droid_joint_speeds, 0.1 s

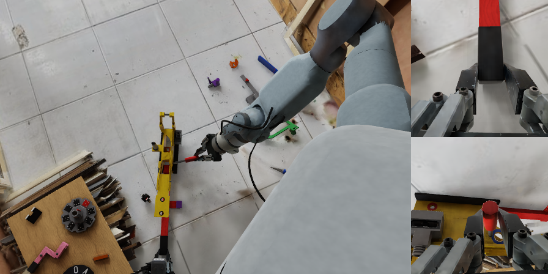R joints -16 32 -83 97 -121 2 -13, 328 -176 77, 39 43 -82, -74 67 0, 17. L joints 90 -56 -7 -87 2 1 21, 231 132 16, 42 -55 -73, -80 -59 -2, 26. Camera 124 44 1181, 19 -26 -95, -80 -60 0

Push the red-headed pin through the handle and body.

[0.00, 0.00, 0.00, 0.00, 0.00, 0.00, 0.00, 1.00, -0.09, -0.03, 0.04, 0.04, -0.01, 0.03, 0.08, 1.00]
